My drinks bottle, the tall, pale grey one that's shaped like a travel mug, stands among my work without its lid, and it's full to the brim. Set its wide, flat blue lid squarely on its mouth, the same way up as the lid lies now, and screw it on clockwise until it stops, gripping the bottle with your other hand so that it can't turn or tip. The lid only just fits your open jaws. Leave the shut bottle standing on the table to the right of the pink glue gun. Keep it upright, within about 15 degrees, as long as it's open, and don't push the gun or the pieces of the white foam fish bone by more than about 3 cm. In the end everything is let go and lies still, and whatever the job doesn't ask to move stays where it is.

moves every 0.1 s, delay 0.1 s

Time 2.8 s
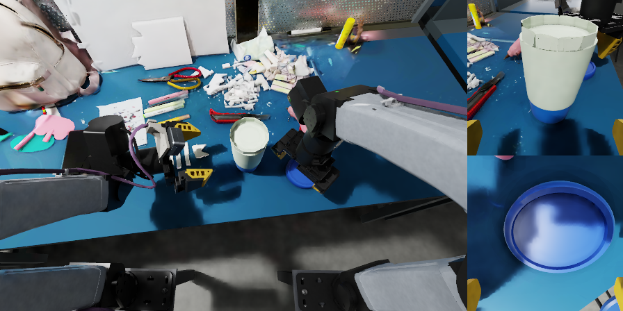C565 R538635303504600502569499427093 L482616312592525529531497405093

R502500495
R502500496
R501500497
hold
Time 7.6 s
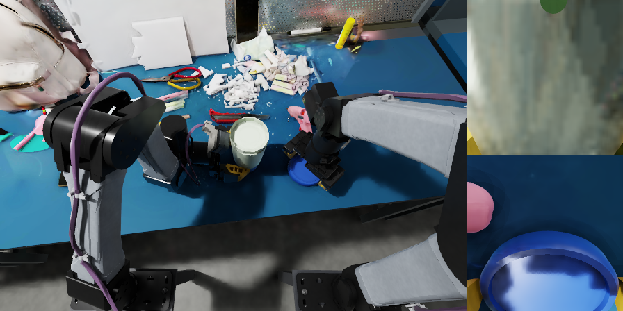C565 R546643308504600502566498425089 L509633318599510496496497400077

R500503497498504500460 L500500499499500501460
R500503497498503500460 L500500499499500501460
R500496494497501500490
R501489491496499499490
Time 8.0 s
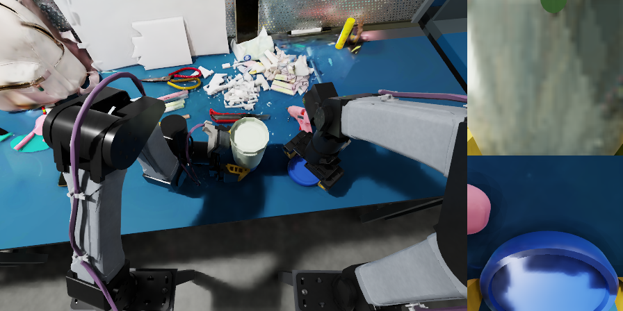C565 R546644307504600501565498424089 L509633318599510496496497400076

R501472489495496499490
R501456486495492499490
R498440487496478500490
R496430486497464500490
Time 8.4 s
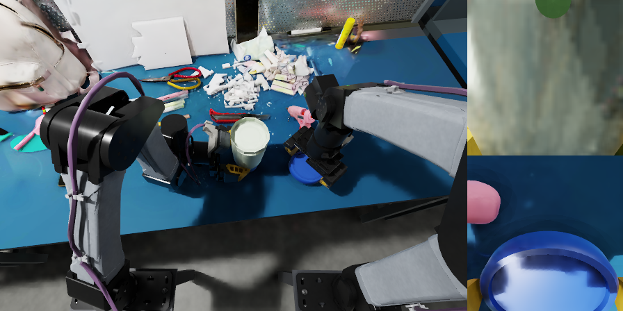C565 R546637308505600499566496425089 L509633318599511496496497400076

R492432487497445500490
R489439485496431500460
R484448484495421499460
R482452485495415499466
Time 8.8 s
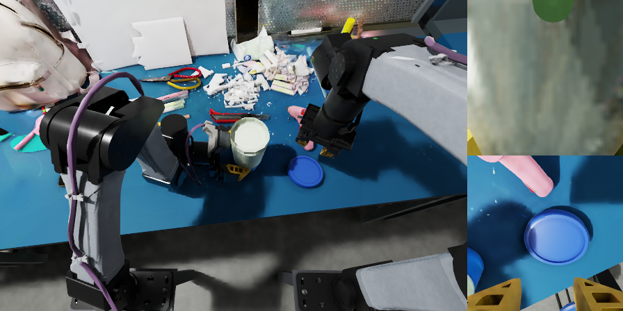C565 R543618311503600504592499461023 L509633318599511496496497400076

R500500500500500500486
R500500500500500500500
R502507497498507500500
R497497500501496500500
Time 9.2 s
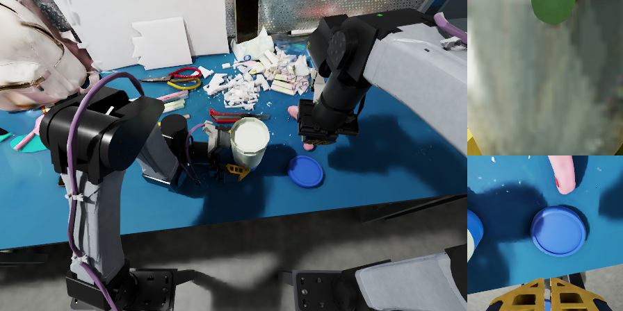C565 R541613311503600504599498486000 L509633318599511496496497400076

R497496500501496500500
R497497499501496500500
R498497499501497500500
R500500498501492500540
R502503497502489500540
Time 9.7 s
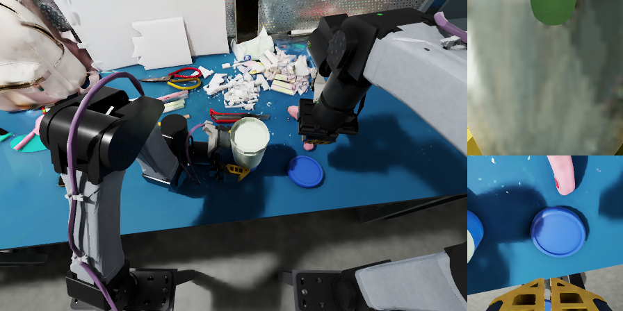C565 R541612311503600505599498486007 L509633318599511496496497400076

R507512492502479500540
R510521486502471500540
R514525483502464500540
R514524487504461501526
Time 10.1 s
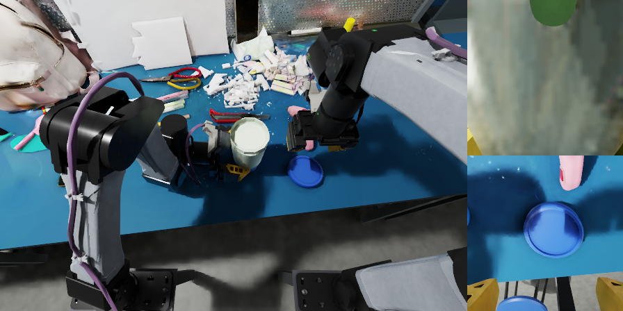C565 R543618307502600502600497504074 L509633318599511496496497400076

R512525491506459501510
R510527492506459501500
R508527494505460501500
R507526496505461501500
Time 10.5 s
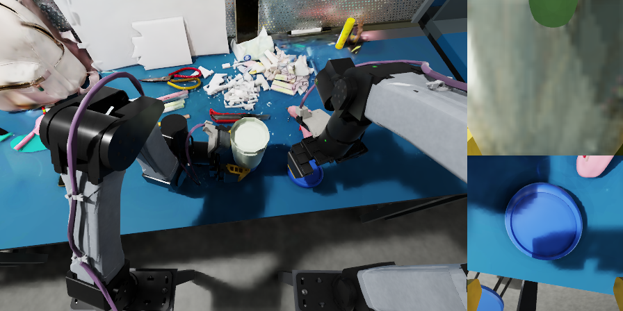C565 R547627301501600501592499539092 L509633318599511496496497400076

R505520498505469501500
R504516497504476501500
R503508499504484501500
R502504500503490501500
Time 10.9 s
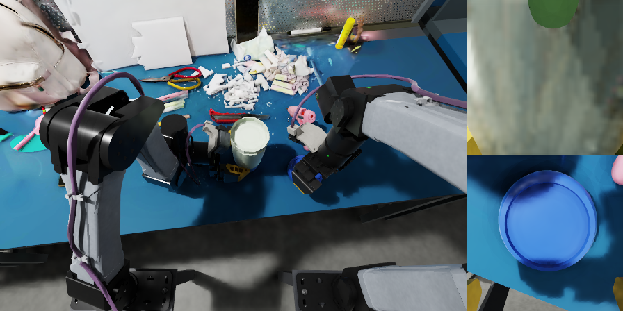C565 R549634299500600502578499563092 L509633318599511496496496400076

R501501499503494501500
R501501498502496501500
R501501497502497500500
R501501497
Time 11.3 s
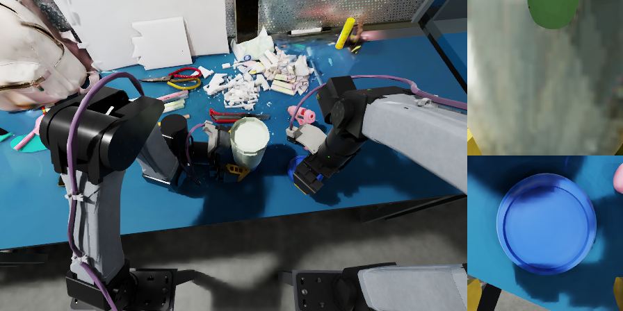C565 R549634300499600503574498567092 L509633318599511496496496400076

R501500497
hold
hold
hold
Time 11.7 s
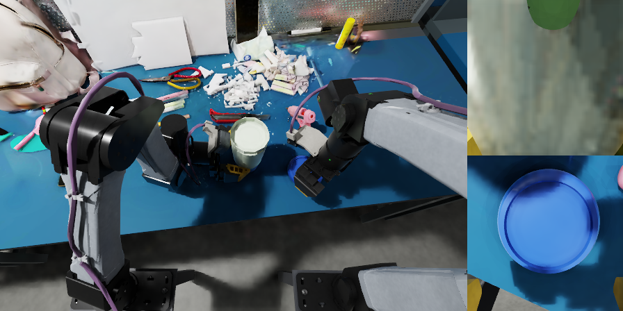C565 R549634299499600505573497568092 L509633318599511496496496400076

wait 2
R500505501499502501500
R500511502499504501500
R499518502499505501500
R498524500498505501500
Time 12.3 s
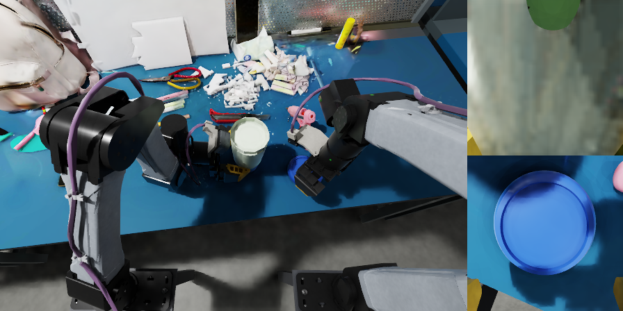C565 R550635300499600506573496568092 L509633318599511496496496400076

R497526500497505501500
R496526501497504501500
R493519505497504501500
R491514507497503501500
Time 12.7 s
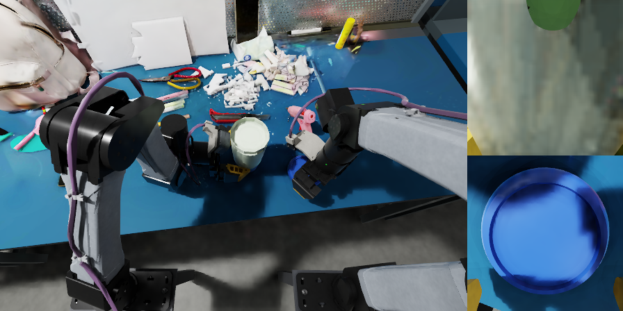C565 R550641299499600505575497567092 L509633318599511496496496400076

R488510510497503501500
R487507513498503501500
R485504516
R486503516
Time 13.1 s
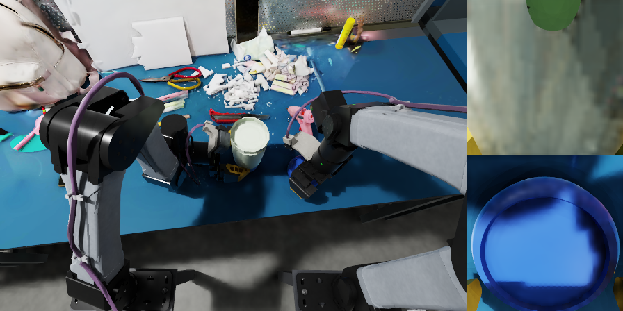C565 R548644301500600503575498566092 L509633318599511496496496400076

R489503512
R491503508
R492503506
R492502506
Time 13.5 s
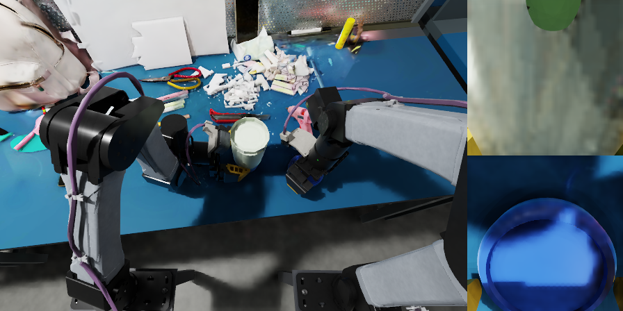C565 R547644303500600504576498565092 L509633318599511496496496400076

R492502506
R492502506
R494502504
R497502501
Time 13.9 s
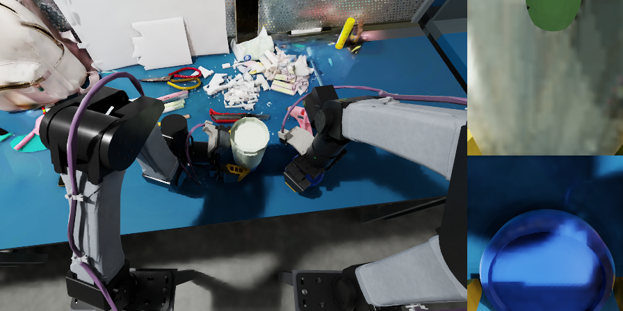C565 R546644304500600503576498565092 L509633318599511496496496400076

hold
hold
hold
hold
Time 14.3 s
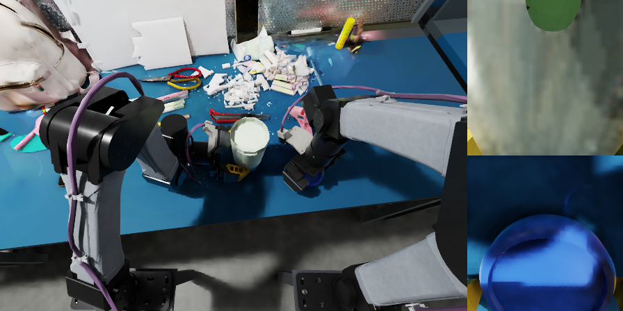C565 R546644304500600503577498564092 L509633318599511496496496400076

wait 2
R499500499500499500460
R499500499500499500460
R499500499500500500460
R500500499500500500460
